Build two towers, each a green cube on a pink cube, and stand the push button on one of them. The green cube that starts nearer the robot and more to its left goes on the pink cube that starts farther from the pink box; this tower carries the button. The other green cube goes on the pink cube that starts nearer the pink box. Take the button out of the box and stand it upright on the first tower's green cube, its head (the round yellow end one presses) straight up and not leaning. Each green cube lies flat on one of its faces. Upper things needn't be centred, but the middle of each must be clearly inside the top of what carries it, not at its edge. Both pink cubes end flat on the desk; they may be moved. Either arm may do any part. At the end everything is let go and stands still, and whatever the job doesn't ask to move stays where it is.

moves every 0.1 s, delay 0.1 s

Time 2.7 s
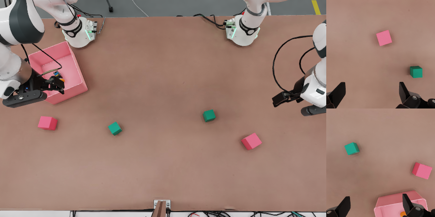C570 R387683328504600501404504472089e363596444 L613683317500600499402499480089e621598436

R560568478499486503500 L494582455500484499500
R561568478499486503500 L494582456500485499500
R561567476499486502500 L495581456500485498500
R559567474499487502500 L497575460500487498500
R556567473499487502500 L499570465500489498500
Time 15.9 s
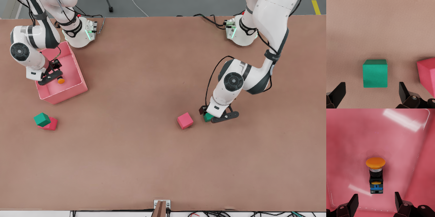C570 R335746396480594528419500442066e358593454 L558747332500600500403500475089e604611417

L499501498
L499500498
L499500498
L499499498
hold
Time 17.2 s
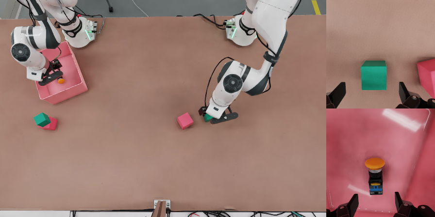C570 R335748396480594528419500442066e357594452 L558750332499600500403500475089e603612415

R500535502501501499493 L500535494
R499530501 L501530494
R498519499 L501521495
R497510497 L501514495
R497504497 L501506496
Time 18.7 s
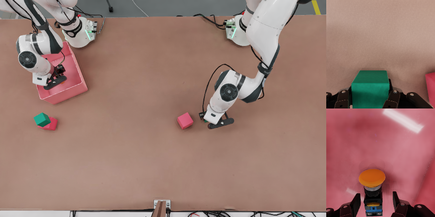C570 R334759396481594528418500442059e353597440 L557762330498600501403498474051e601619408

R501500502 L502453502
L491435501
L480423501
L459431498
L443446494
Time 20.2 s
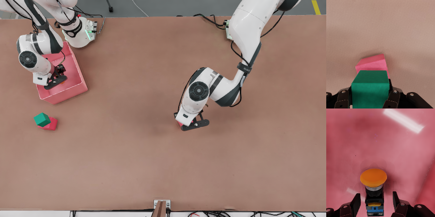C570 R335759396481594529418501442059e353597440 L524743324497600502403498476051e590625408

L502494495497498497490
L503495497498498497490
L504496497498498497490
L504497499498499497490
L503498499
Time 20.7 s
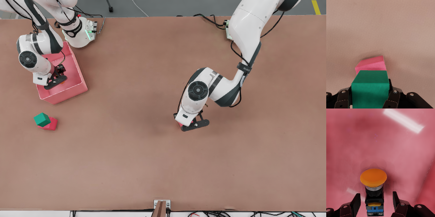C570 R335759396481594528418501442059e353597440 L524742322498600501403499474051e590625408

L503498500
L502498501
L502498501
L502498501
L501498501
L501499501
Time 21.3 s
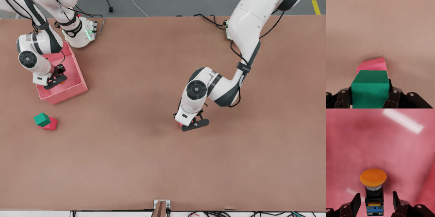C570 R335759396481594528418500442059e353597440 L524742322500600500403500474051e590625409

hold
hold
hold
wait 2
R500500500500500500460 L500506500
R500500500500500500460 L498512499
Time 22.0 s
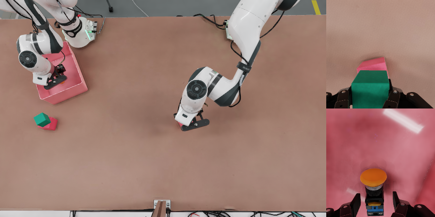C570 R335759396481594528418500442059e353597440 L524742322500600500403500474051e590624409

R500499500500500500460 L498517498
R500499500500500500460 L497521497
R500499500500500500471 L496521495
R500499500500500500471 L495520494
R500491500500500500471 L495515494499500501539
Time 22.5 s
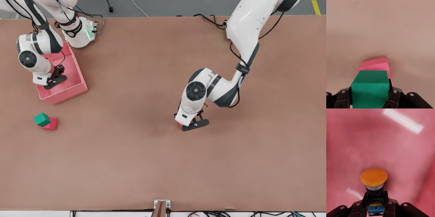C570 R335759396481594528418500442029e353597441 L525745323501600501403501474051e589625408

R500483500 L494510493499500501539
R501465500 L494507493499500501539
R502449500 L494505492499500501529
R511430497 L494494492499500501516
R519416493499497499490 L495484492
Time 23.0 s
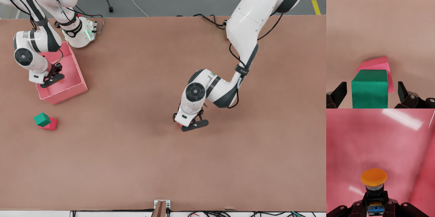C570 R334751396481594530417500445029e356595449 L525747323501600501403502474088e589626408

R539416486499495499490 L499464495
R555421478498493499490 L504446499
R571440471499486499490 L516428505
R581458465500480498490 L526418510
R588478462502476498490 L540419517
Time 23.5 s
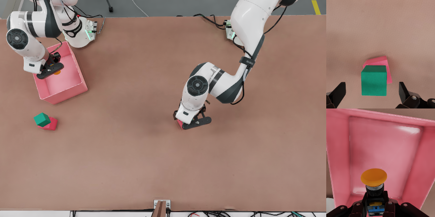C570 R350723391477594525421497439029e363593473 L526731322502600499403502474089e592620412

R591491460504474498490 L550425523501501503500
R593499459505474498490 L552438527502501504500
R595504457506474498490 L550448529503501504500
R597507455505474496490 L542460528503501504500
R597508454504473495490 L534467525503502504500
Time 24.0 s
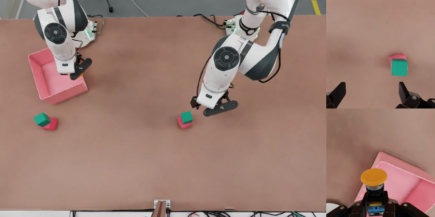C570 R382717380470594514445495417029e366593468 L545703327504600498404503472089e603605427

R594508453501473488490 L524476520502502505500
R591508452498472481490 L517481516502502505500
R587507453496472475490 L508490512502502505500
R585506458496474470490 L501497508503502505500
R586504460497475468490 L496502505503502505500
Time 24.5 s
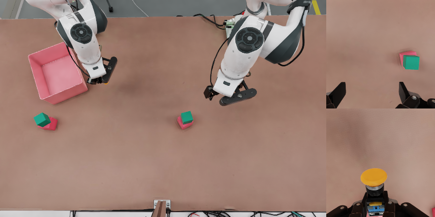C570 R416718366486599501474498403029e369594454 L555693332504600498404504472089e609599436

R588504461498477467490 L494503503503502505500
R593505459499482465490 L493503502502503505500
R598507457500488463490 L493502501502503505500
R601508454501493462490 L495502500502502504500
R602510452501495462490 L496501499501501503500
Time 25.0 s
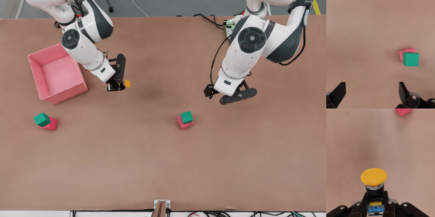C570 R447716356530595497496499400029e371597444 L555693334502600500404502474089e609599437

R601510450501497462490 L497501499
R601509448501498461490 L496501499
R601508447501499460490 L497501499
R601507445501500459490 L497501498
R599508444501501461490 L499502498
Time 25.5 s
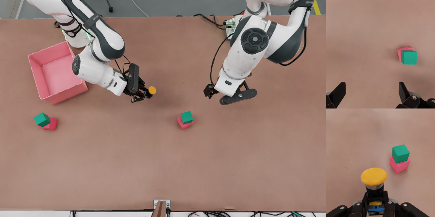C570 R482716345570572499500499400029e374608422 L554693334500600500403500474089e610599437

R597510442501501462490 L500502498
R589514444501502469490 L500502498
R581519445501504476490
R568526451501505485490
R559531459501504491490
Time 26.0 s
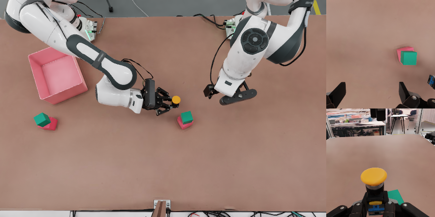C570 R513716332591541502502500400029e378632398 L554693334500600500403500474089e610599437

R541536469500503495490
R526540475500503498490
R512535480
R503530482
R499524484
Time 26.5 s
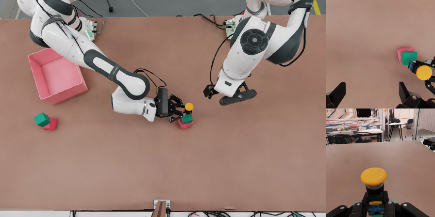C570 R526722327593536501500500400029e388646394 L554694334500600500403500474089e609599436

R498521486
R499521488
R499522489
R499521491
R501517494
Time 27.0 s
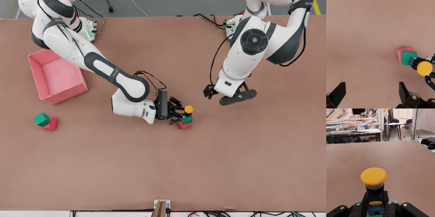C570 R526724324593536499499500400029e388649393 L554694334500600500403500474089e609599436

R502510496
R502503498
R501497500
R500495501
R499496502
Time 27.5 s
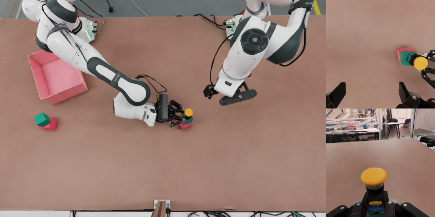C570 R526729322593535499498501400029e389653393 L554693333500600500403500474089e609599436

R498497502
R497498502
R497498502
R497499503
R497500503
R497501504
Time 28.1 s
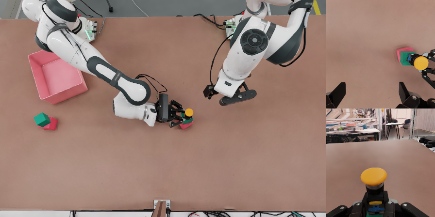C570 R527727322594535498498500400029e390653393 L554694333500600500403500474089e609599436

R497502504
R497502503
R497501502
R498500501
hold
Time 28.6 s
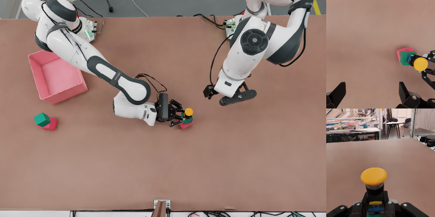C570 R526728323593536499498500400029e389652393 L554694333500600500403500474089e609599436

hold
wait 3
R502503501
R504507503
R504511503
R505513502
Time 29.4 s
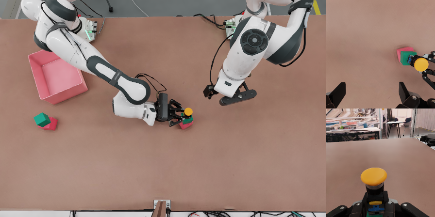C570 R526729323593537499499501400029e389652393 L554694333500600500403500474089e609599436

R505513500
R505513498
R505511497
R505508496
R505506496
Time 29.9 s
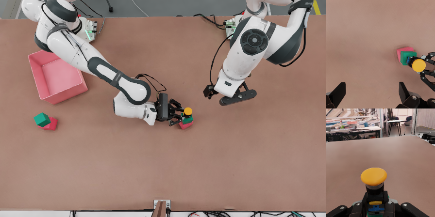C570 R526731325593537500499502400029e389653393 L554694333500600500403500474089e609599436

R505504495
R505504495497500498490
R506502495
R505501495
R504500496
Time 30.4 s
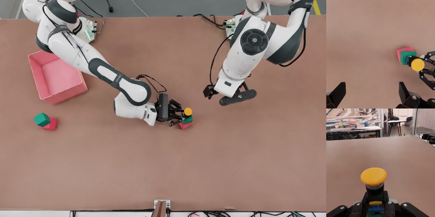C570 R526733325593537500500500400029e389654392 L554694333500600500403500474089e609599436

R503499498
hold
hold
hold
hold
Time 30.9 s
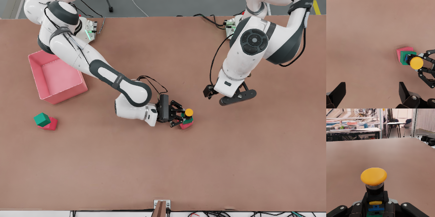C570 R527733324593535499499500400029e390656392 L554694333500600500403500474089e609599436

R499499501501500500540
R499499501501500501540
R499499501501500501540
R499498501501500501540
R492495501501500501537
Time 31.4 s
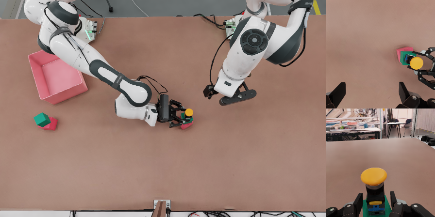C570 R527733324594535499499500400058e390655392 L554694333500600500403500474089e609599436

R485492500501500501525
R470485501501500501511
R457479502
R446472506
R441468511
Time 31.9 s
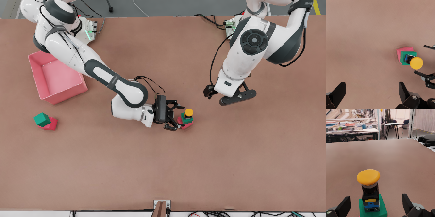C570 R522729321594535497497500400089e386652392 L554694333500600500403500474089e609599436

R444468515500497501500
R449471518500497502500
R458477520500497502500
R466481520500497502500
R477489519500497502500
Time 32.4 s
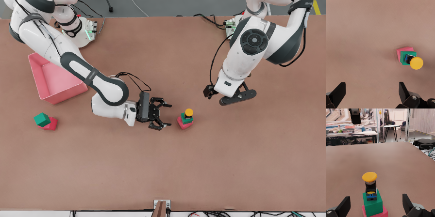C570 R506717319594534496496500400089e373639393 L554694333500600500403500474089e609599436

R484495517501497502500
R489499515501497501500
R492501513
R492501511
R491500509
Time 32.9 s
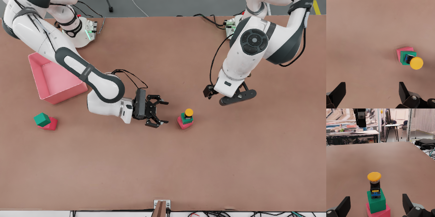C570 R504715322594535498498500400089e371635395 L554694333500600500403500474089e609599436

R492499507
R493498505
R496498503
R499499502
hold
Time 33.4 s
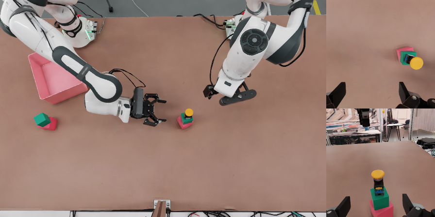C570 R501715324594535499499501400089e369634395 L554694333500600500403500474089e609599436

R502501500
R502501499
R502501498
R502501498
R502501498
R502501498
R502501498
R502501498
R502501498
R502501498
R502501498
R501501498
R501501497
R501501497
R501501497
R501501498
R501500498
hold
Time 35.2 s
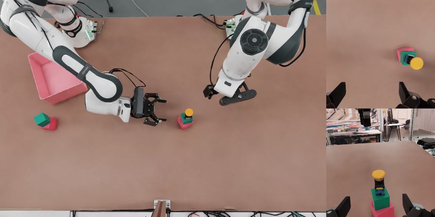C570 R501715324594535500499501400089e369634395 L554694333500600500403500474089e609599436

done
